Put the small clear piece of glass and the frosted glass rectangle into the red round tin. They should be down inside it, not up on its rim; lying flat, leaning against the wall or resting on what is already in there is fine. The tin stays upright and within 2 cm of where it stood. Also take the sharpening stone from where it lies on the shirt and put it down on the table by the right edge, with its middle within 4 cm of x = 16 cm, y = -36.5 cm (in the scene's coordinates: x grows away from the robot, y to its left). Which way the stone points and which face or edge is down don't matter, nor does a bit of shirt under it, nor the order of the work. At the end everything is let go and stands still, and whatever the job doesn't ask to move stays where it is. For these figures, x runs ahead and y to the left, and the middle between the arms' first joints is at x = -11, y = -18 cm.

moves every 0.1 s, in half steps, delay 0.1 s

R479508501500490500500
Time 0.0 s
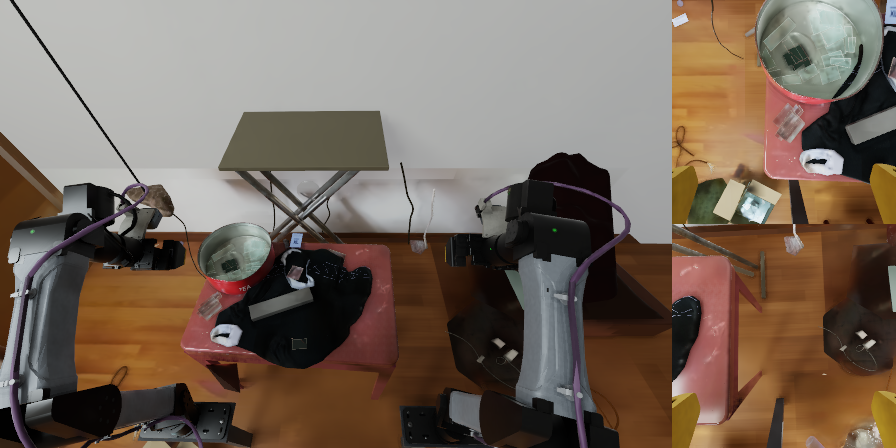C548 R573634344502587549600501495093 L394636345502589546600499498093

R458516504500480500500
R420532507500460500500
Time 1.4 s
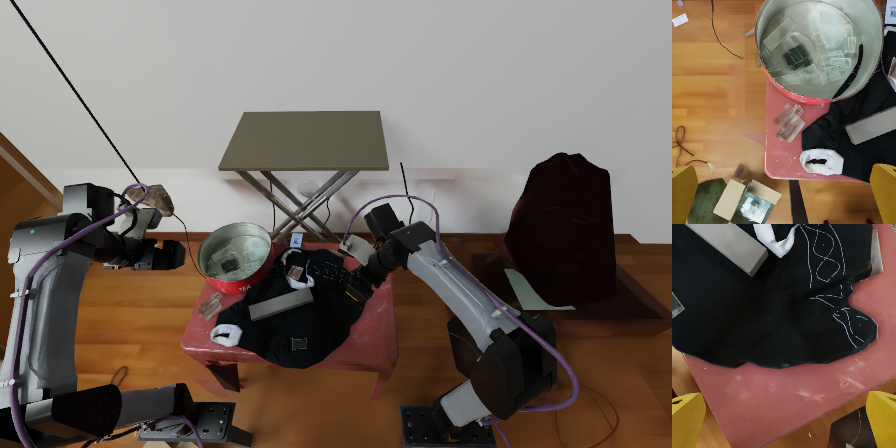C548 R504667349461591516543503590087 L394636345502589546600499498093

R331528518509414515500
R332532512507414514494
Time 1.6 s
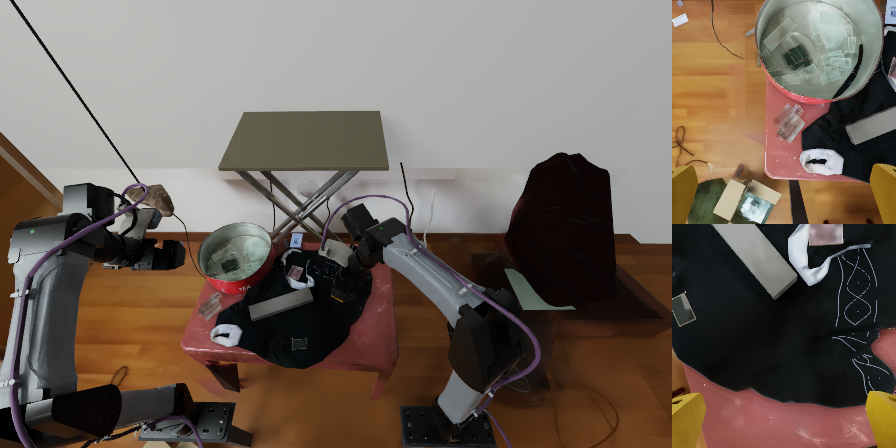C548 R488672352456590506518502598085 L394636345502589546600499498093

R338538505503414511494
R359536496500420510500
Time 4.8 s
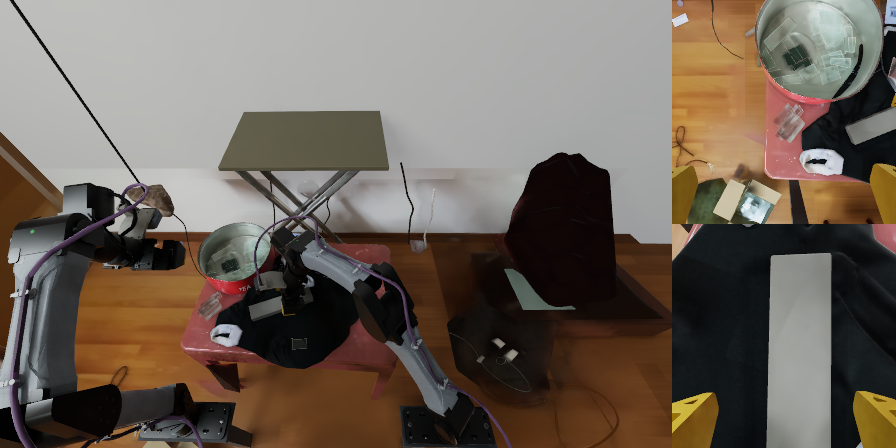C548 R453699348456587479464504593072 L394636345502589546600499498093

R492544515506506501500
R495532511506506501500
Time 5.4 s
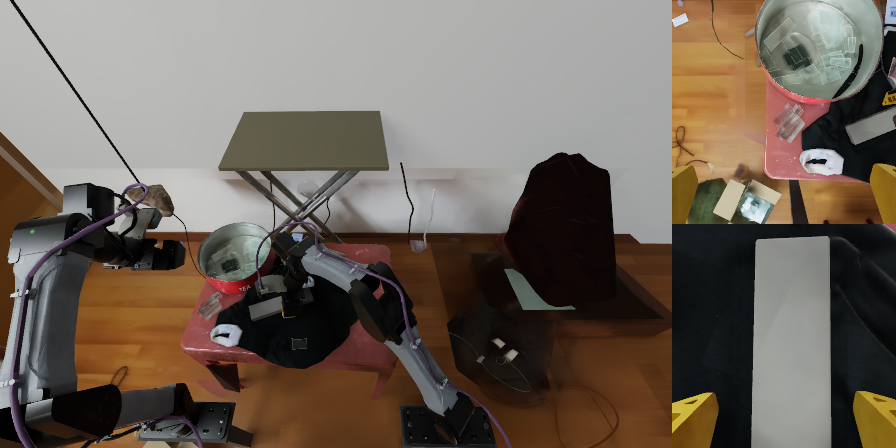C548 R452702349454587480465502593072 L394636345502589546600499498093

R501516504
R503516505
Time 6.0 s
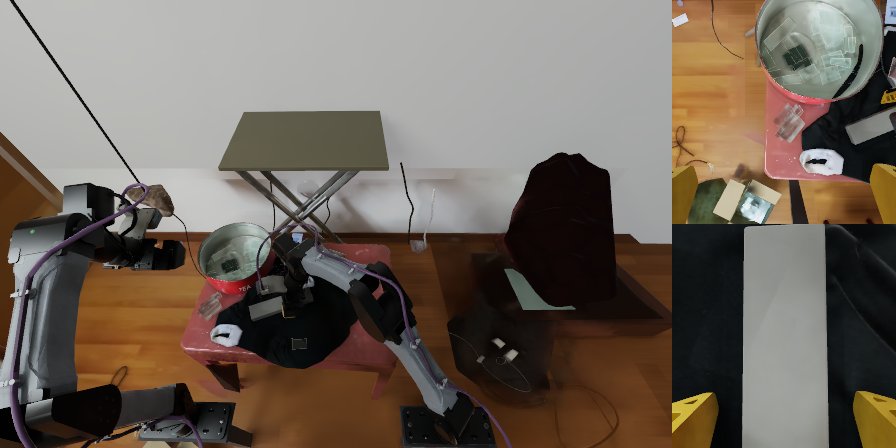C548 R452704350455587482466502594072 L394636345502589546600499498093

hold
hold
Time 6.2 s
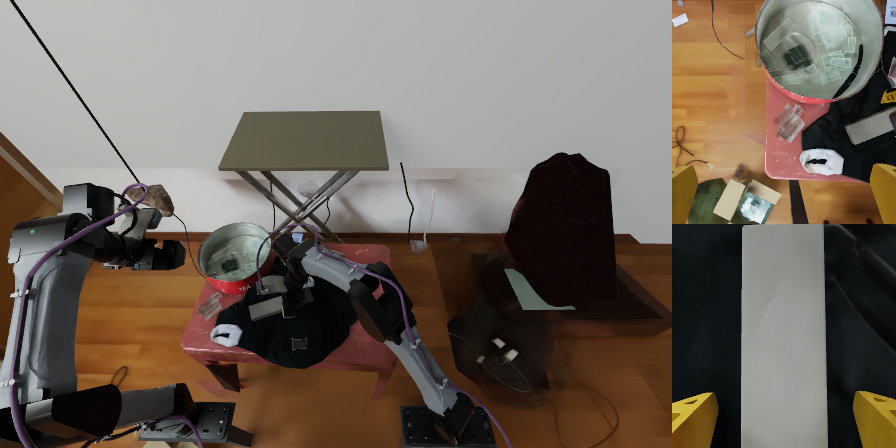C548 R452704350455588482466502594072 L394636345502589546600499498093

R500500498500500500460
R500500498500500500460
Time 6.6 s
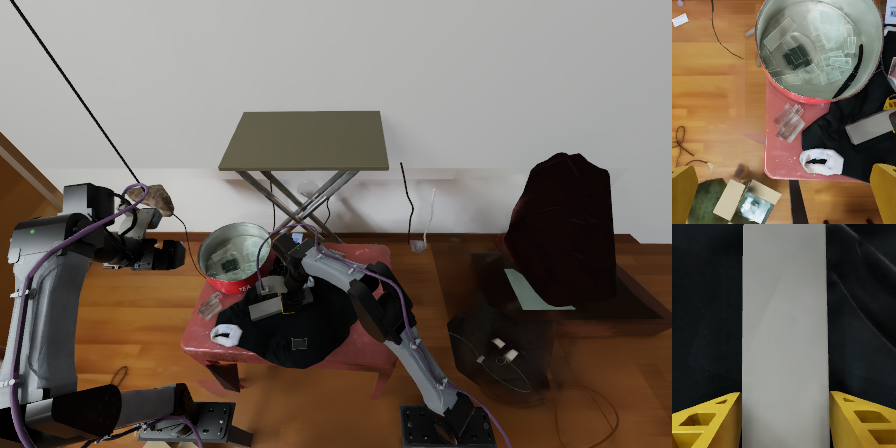C548 R452704350455588482466502594043 L394636345502589546600499498093

R499498498500500502487
R500498498500500500487
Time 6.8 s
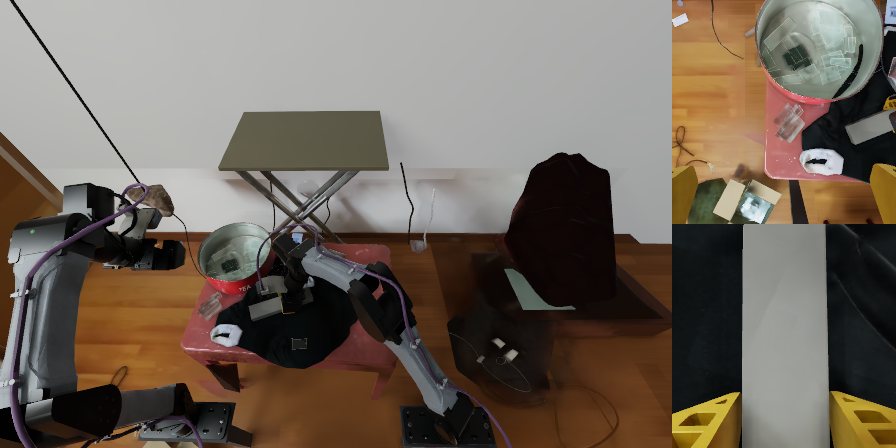C548 R452704350455588482466502594043 L394636345502589546600499498093

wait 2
R500478498
R500458498
R500432498
R498404500
R502372500
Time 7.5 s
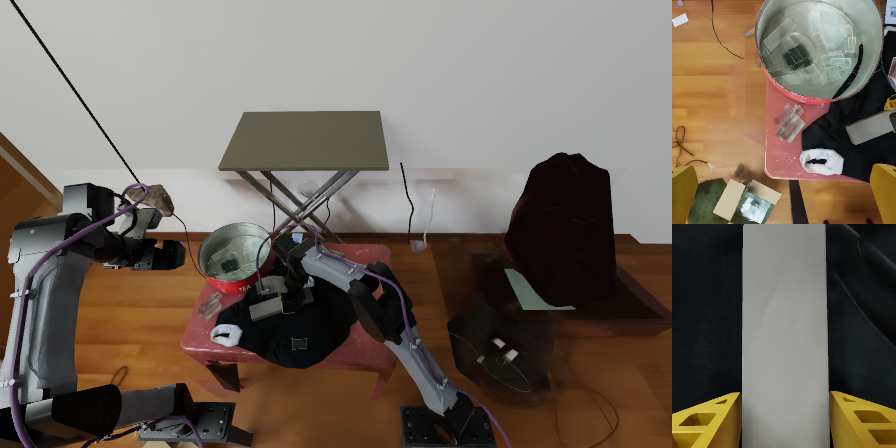C548 R454703349458589481467504594043 L394636345502589546600499498093

R501346502502500509490
R532362497501526511490
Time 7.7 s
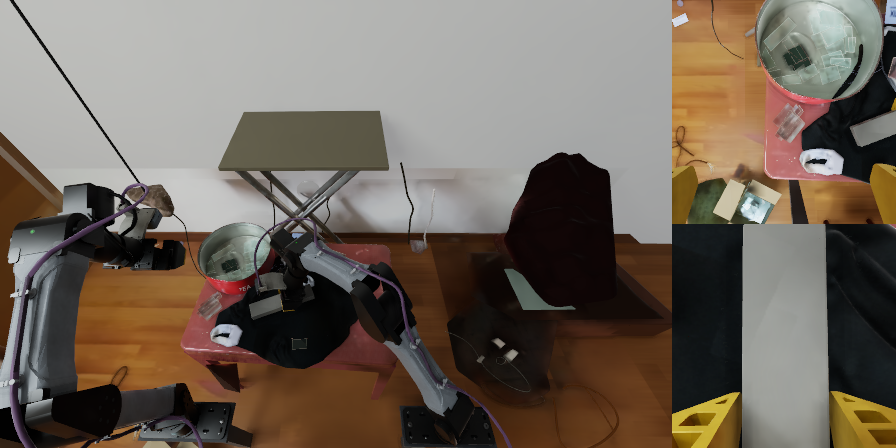C548 R453694350458589483468503595043 L394636345502589546600499498093

R564384489502552509490
R605406485502578509490 L518514494496500499500
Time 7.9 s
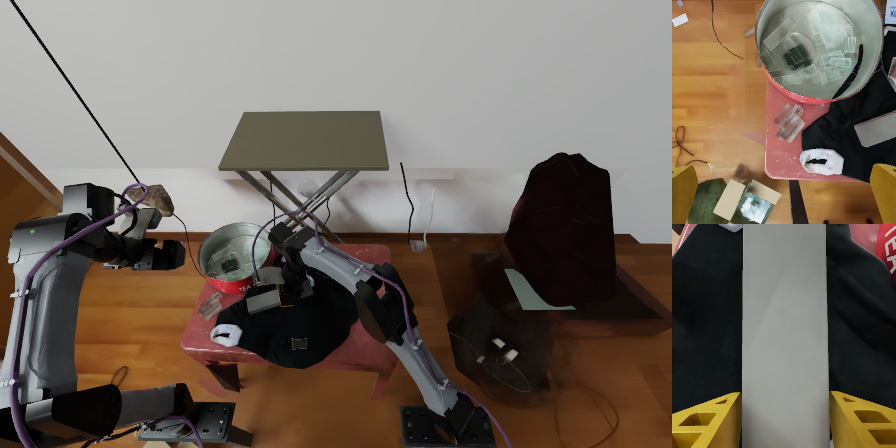C548 R458694346461590482475508596043 L394636345502589546600499498093

R607398508513594515490 L534526488494498501500
R598392537527604523490 L564550475487496501493
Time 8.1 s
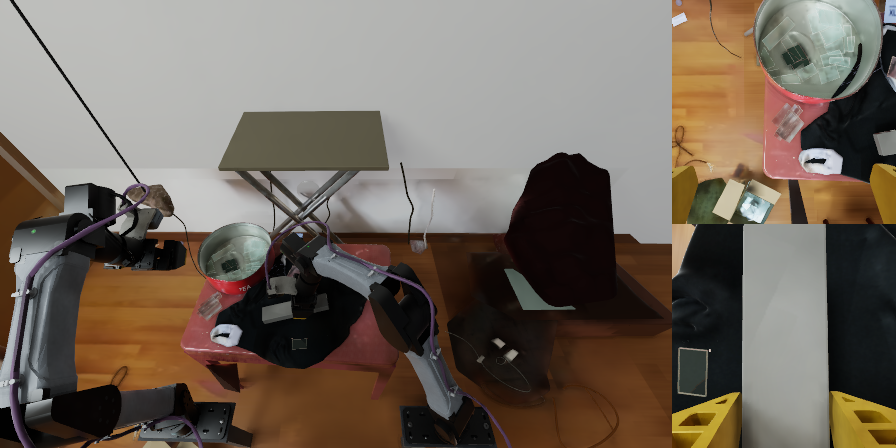C548 R471694339465592486495513599043 L397638345504590543600497496093

R590396551533608525490 L580560466487490503493
R589408549532610522490 L594568459487486503490
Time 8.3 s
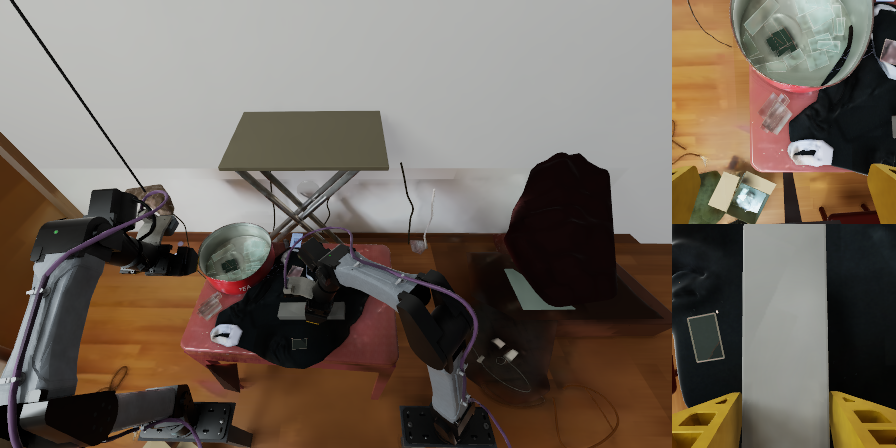C548 R482691338464593500521508597043 L405644342505593537600497493087

R594418546530610522490 L596574460486480505493
R600424545528612519490 L596578462484474504491
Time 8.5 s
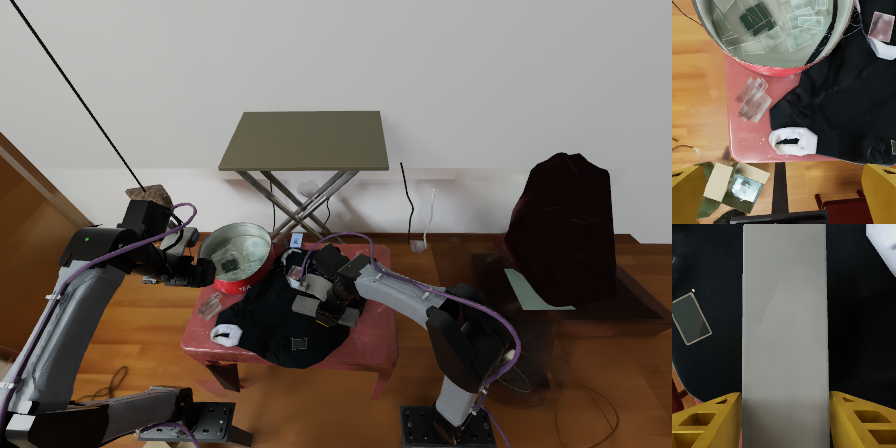C548 R491690337467594511545505589043 L415651338505595531600497492081

R606424545531612518490 L597580464484472504494
R610424546531612516490 L596582468485470502491
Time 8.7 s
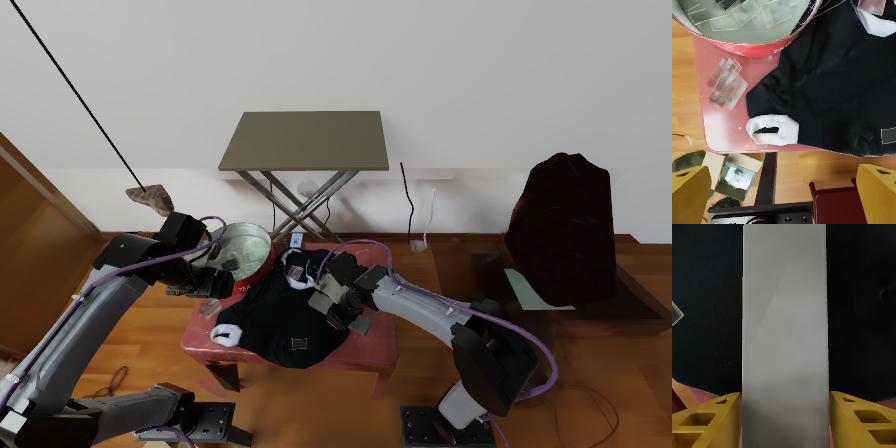C548 R503690335474594523571502570043 L427659332503597524600498493074

R615426543532614514490 L600590471483470504493
R611440542530614512490 L604594470483470504491
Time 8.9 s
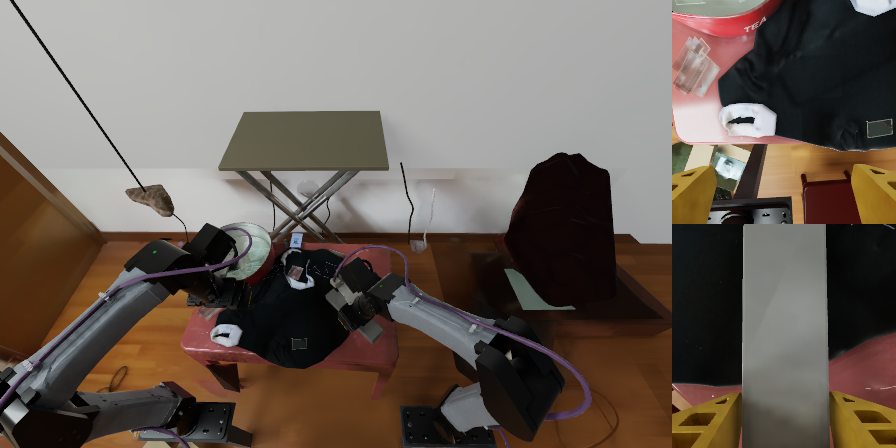C548 R510689335480593530583500555043 L434665330502598519600499495069

R613454536529614509490 L607594469483472502494
R594484529525590506490 L609592469483474502491
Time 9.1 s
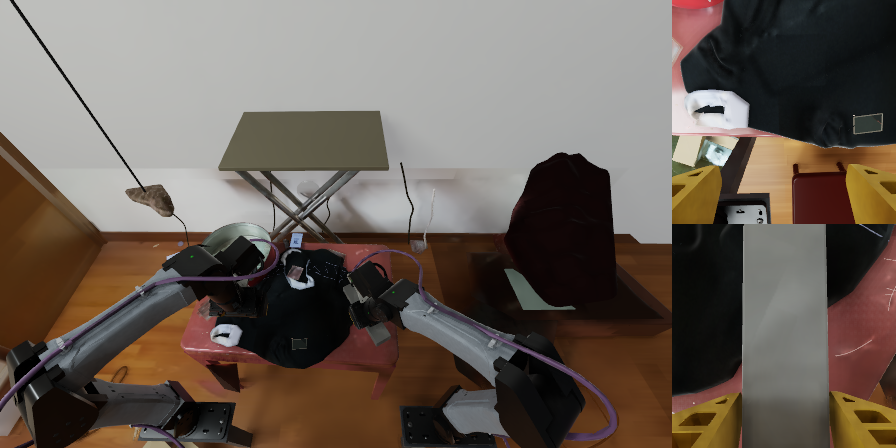C548 R520689335491592538596499526043 L446674326499599512600501499062

R580504528523566506490 L611592468482474500493
R550518533523540506490 L603584468482476498493
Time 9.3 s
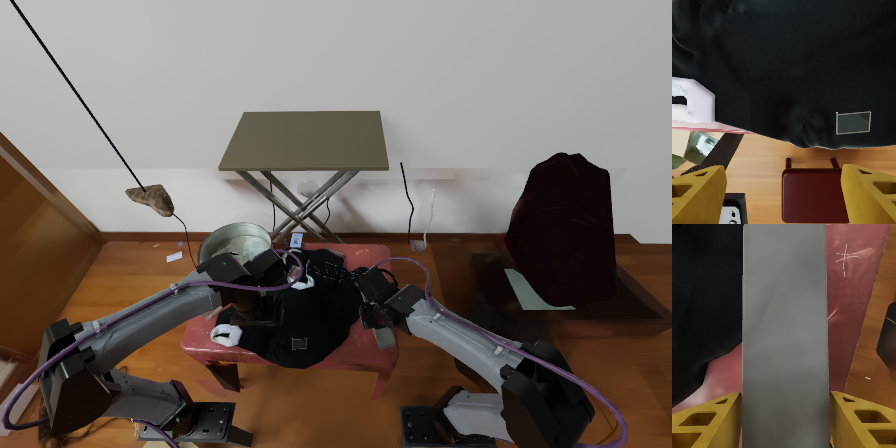C548 R527696332499593536599496512043 L454682323497600508600503502056

R522520545529524509490 L594574468483480496500
R498502557533514510490 L570552474485482494500
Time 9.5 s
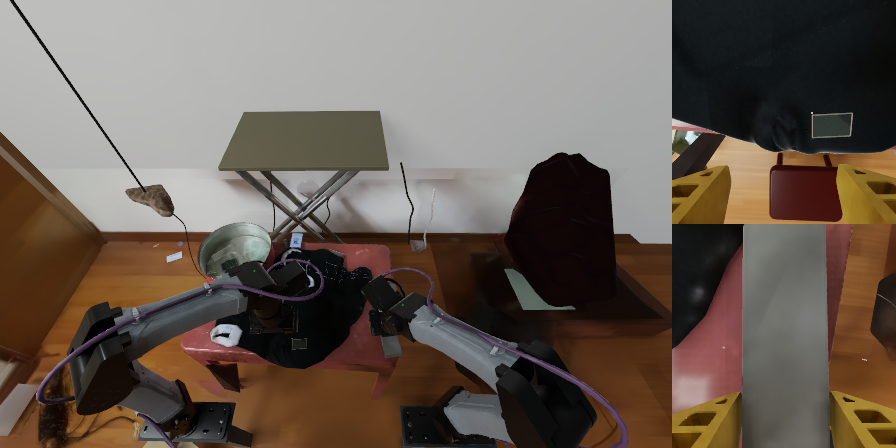C548 R530700331501594535600495508043 L460687321497600504600503505054

R488492565534510511490 L552534482489486495500
R486474566533510508490 L533512492493488496500
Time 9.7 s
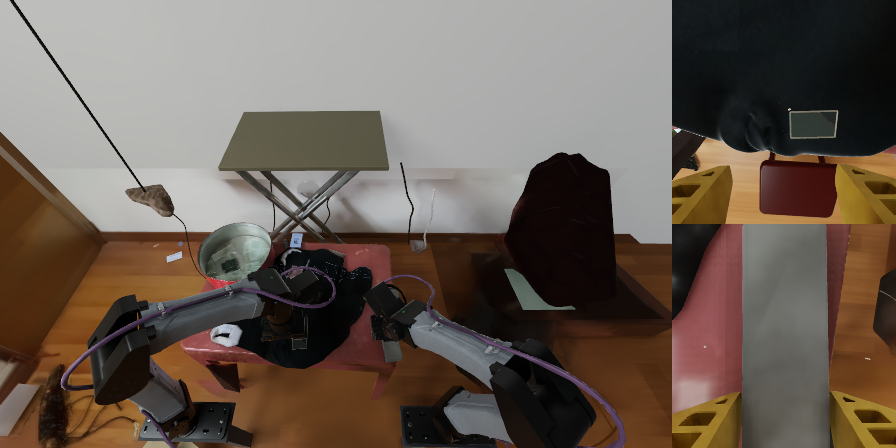C548 R529703331500593537600497507043 L464691320497600501600503508054

R490468559529508507490 L520500495497492497500
R493462552526508504490 L513494497497494497500
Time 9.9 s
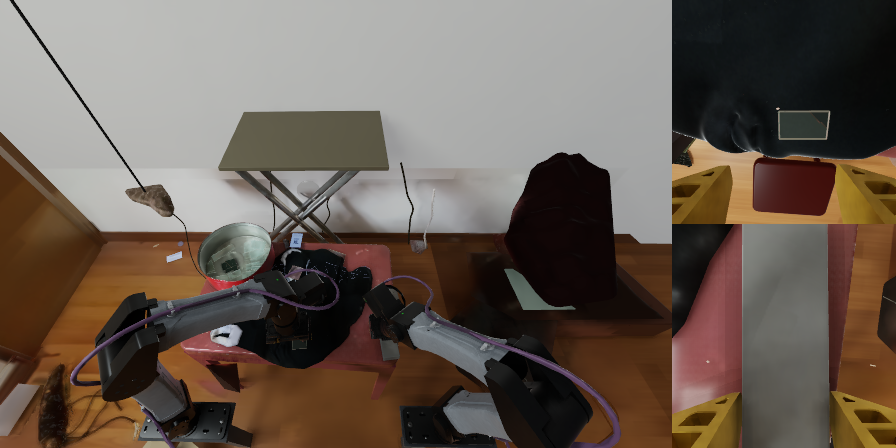C548 R529704333499592539600498506043 L465692319498600500599502510054

R494462548524506504490 L509494496
R496462549522506503490 L507494498
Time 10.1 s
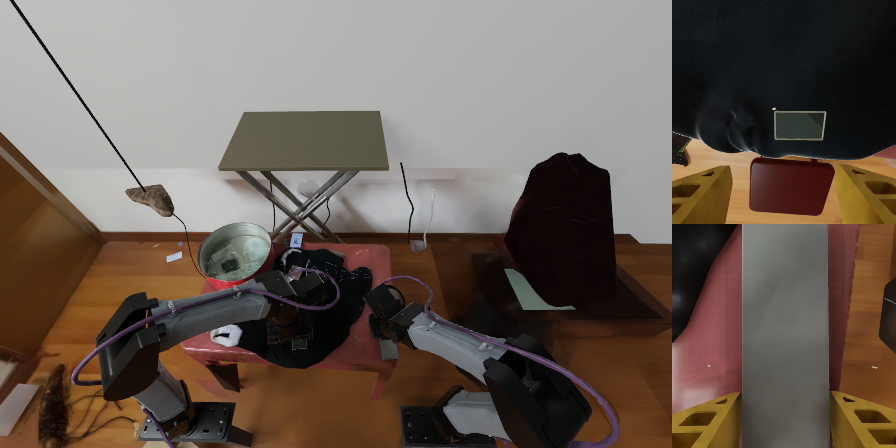C548 R529704333499592540600498506043 L466692319499600500599501510054

R497462547522506503490 L507494498
R495462544520506503490 L505496497
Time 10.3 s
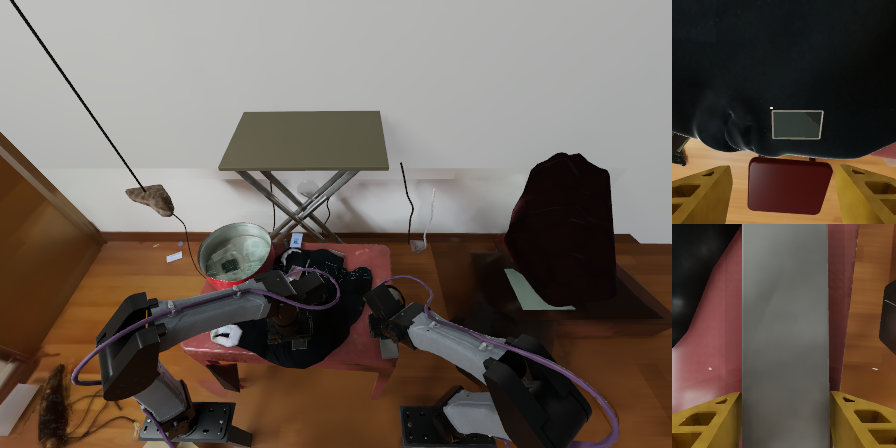C548 R529704334499591542600498505043 L466692320500600500599500511054

R495466536518504502490 L499498496
R491470529514502503490 L496500493
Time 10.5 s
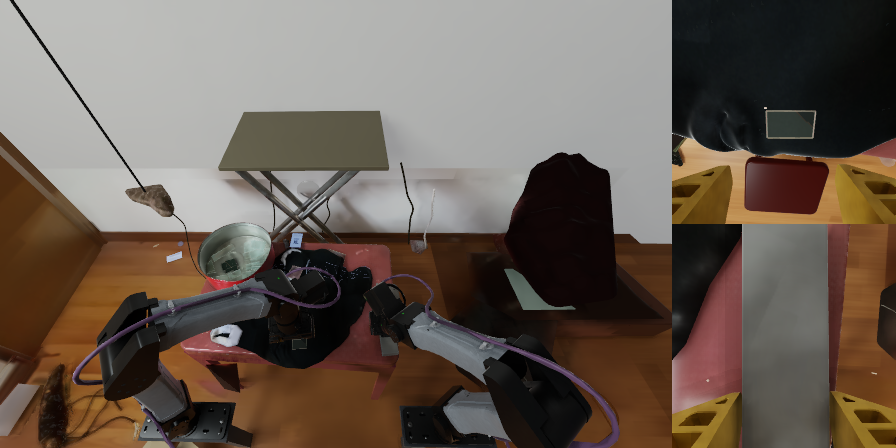C548 R529703336501590544600498504043 L467691320501600500599499512054

R490474522509500504490 L493500494
R493482513505500503490 L493500494
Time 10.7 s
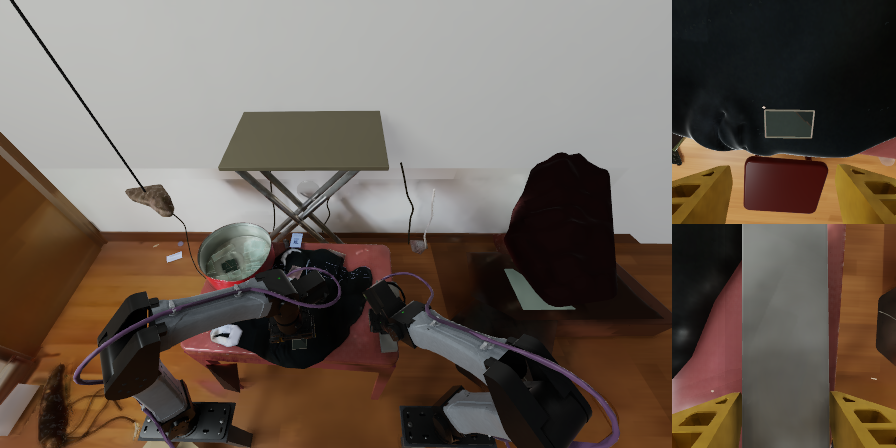C548 R528700338500588547600499503043 L467691320500600500599500512054

R497490505 L493500496
R498496500 L495500497
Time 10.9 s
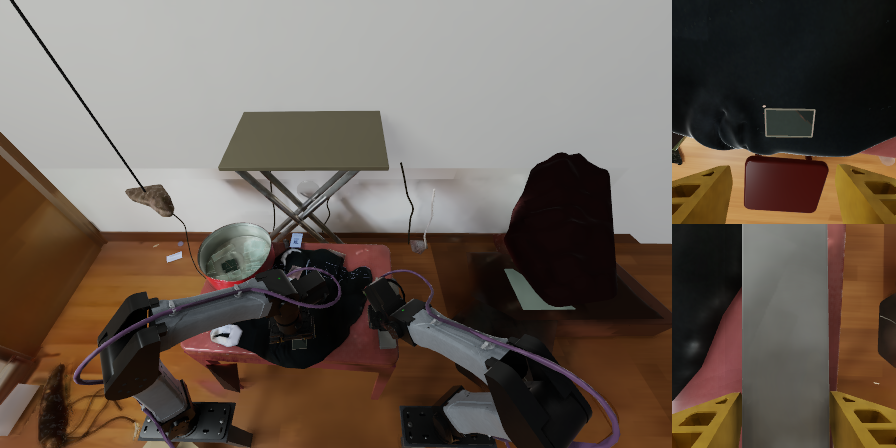C548 R528700339500588548600499503043 L467691319500600499599500512054

L497500497
hold
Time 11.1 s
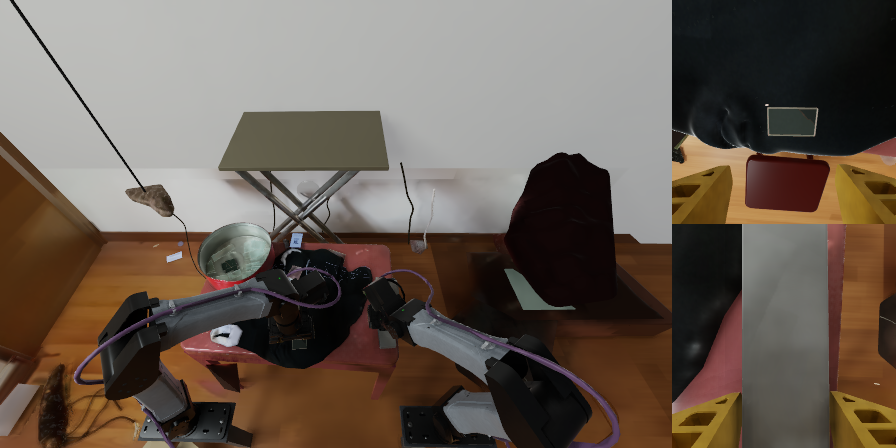C548 R528700339500588548600499503043 L467691319499600499599501512054

hold
hold
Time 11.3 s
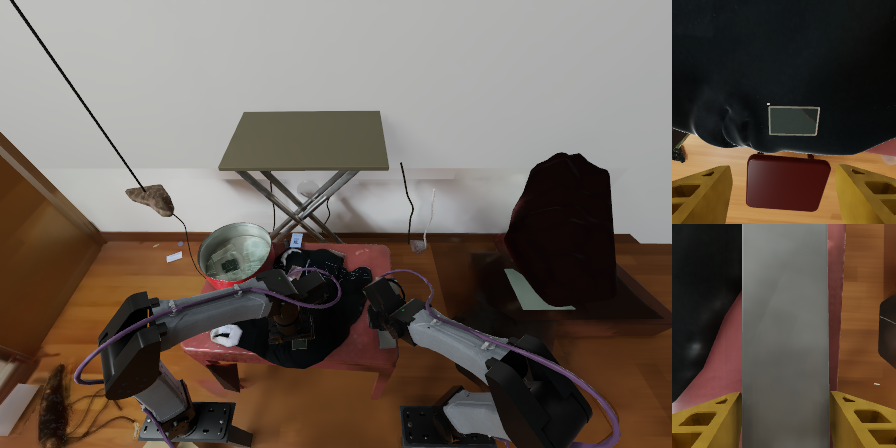C548 R528699339499587549600499503043 L467691319499600499599501512054

hold
hold
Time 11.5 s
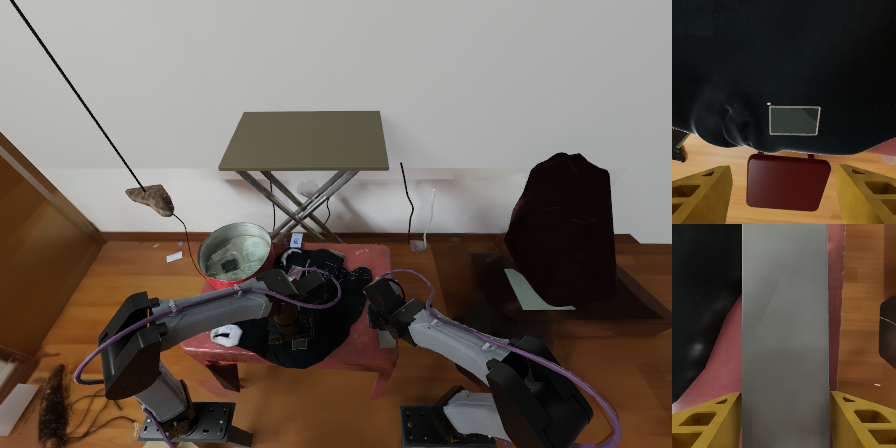C548 R528699339499587549600499503043 L467692319499600498599502511054

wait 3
R501510496 L504516501502502500500
R501518496 L508532502502504500500
R501526496 L512550503502506500500
R501532496 L513564507502506499500
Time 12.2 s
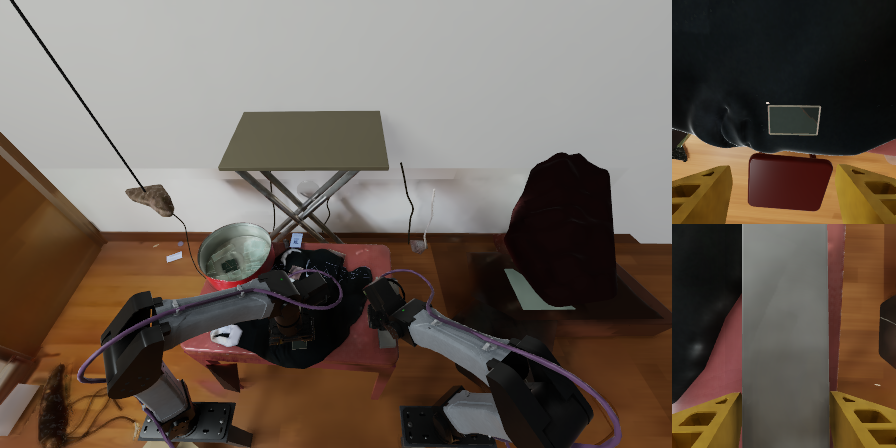C548 R528699339499587549600500503043 L467694319498600498599502510054

R501540496 L507566506503506497500
R504550491 L505560505503504497500
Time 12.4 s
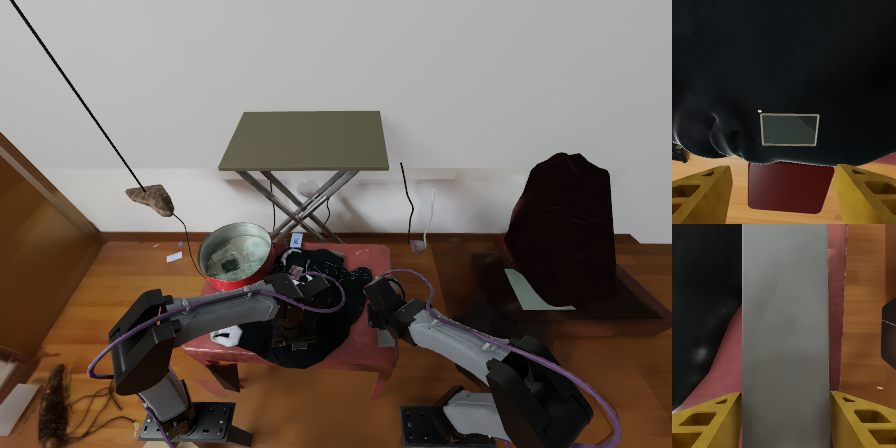C548 R527700340498586550600501503043 L468699318497600497599503510054

R507556489495500497490 L507548506503504495500
R507556489495500497490 L506544508505504495500
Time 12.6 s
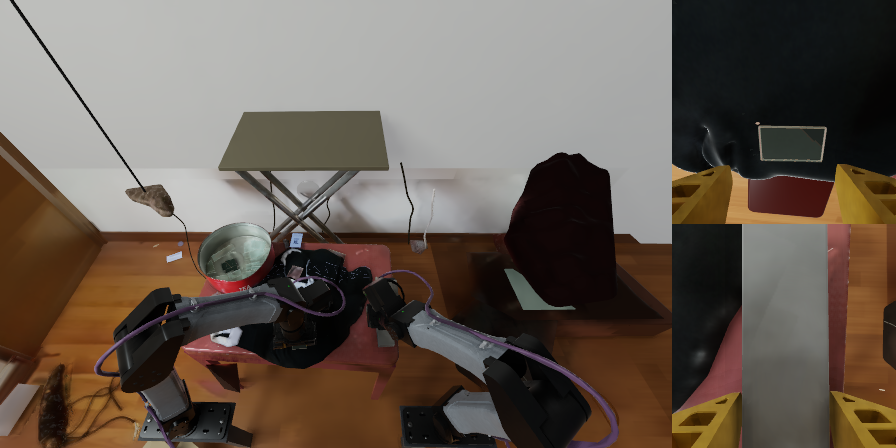C548 R528701340498586550600500503043 L468701319497600497599503510054

R504546491 L503540505503504495500
R504536491 L501540504503504497500
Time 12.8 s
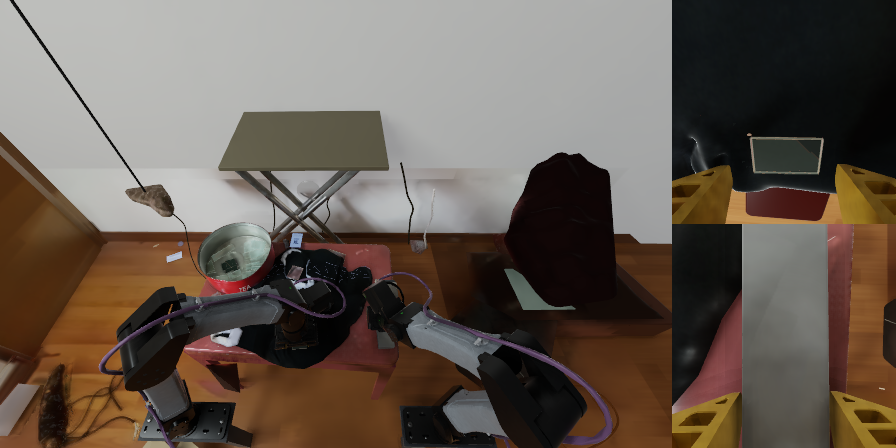C548 R528703340499587550600500503043 L468704319498600498599502510054

R504530491 L501530504503504497500
R507530489 L501524504503504497500
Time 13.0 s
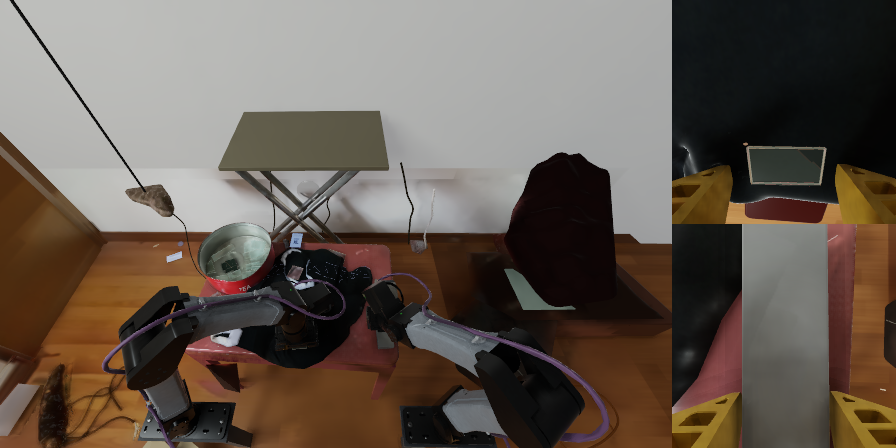C548 R527703340498586550600501503043 L468705319498600498599502510054

R509532488495500497490 L500520502
R510532486495500497490 L500520502
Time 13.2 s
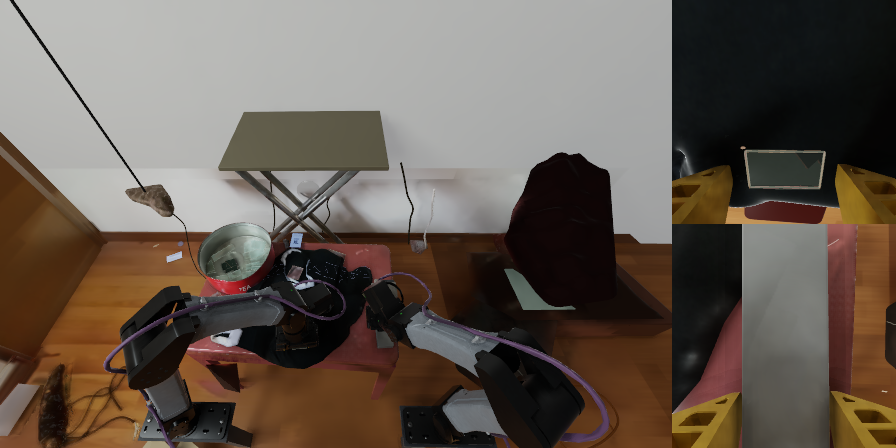C548 R527704340498586551600501503043 L468705319498600498599502510054

R507528487493500496490 L500518502
R507520489495498497490 L500518502
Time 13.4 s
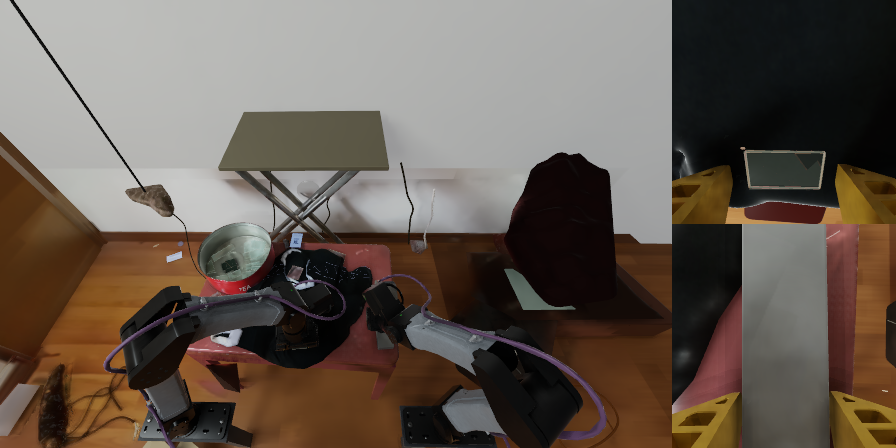C548 R527705340498586551600501502043 L468705319498600498599502510054

R507516489495500497490 L498518501
R507514489495500497490 L498516501
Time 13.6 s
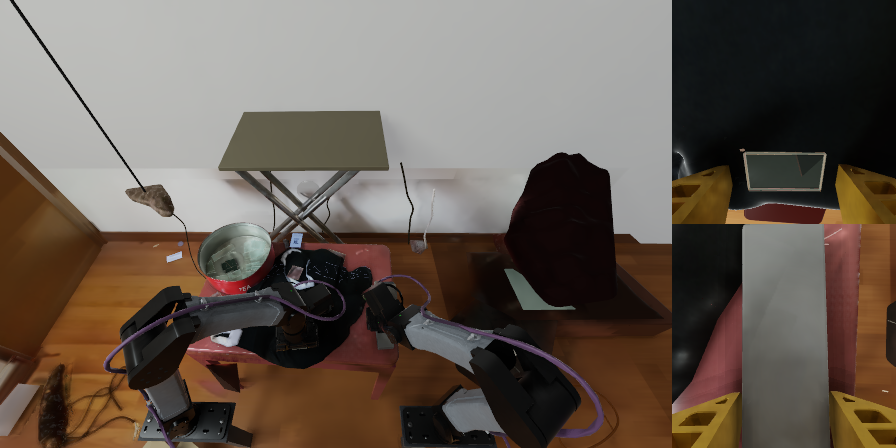C548 R527705340498586551600501503043 L468706319498600498599502510054

R507512489495500497490 L498514501
R507512489495500497490 L498514501
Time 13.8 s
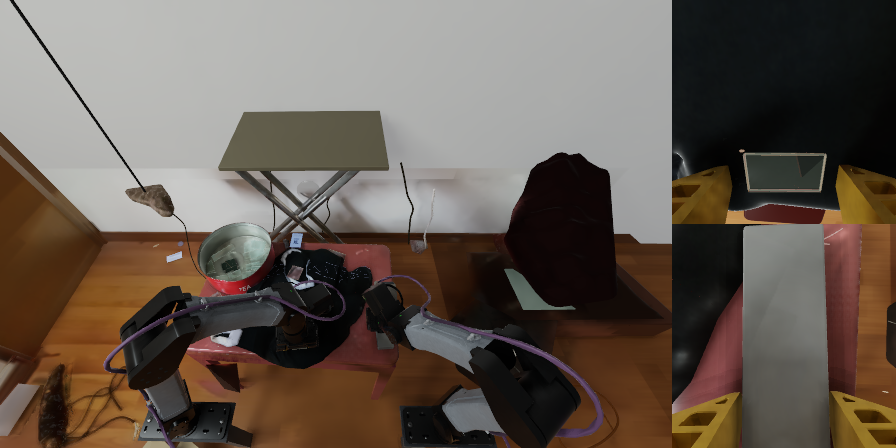C548 R527706340498586551600501503043 L468706319498600498599502510054

R507510489495500497490 L498514501
R507512489495500497490 L498514501
R507512489495500497490 L498514501
R507510489495500497490 L496514501
R507512489495500497490 L496514501
R507512489495500497490 L498512501
R507510489495500497490 L498512501
R507510489495500497490 L498514501
R507512489495500497519 L498512501502504500495
R507512489495500497519 L498512501502504500495
